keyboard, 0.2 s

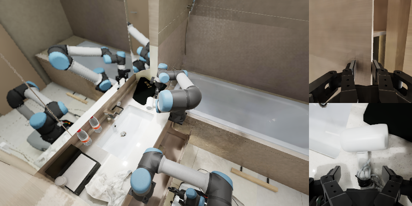R 20 971 946, -18 96 -23, 17 26 95, 70. L 148 1504 278, -77 50 39, -44 -87 23, 29. Camera 1742, 0 75 66, 100 0 0

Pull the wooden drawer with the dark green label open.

R> d1 f4 w1 q1 j1 x1 L> d6 s4
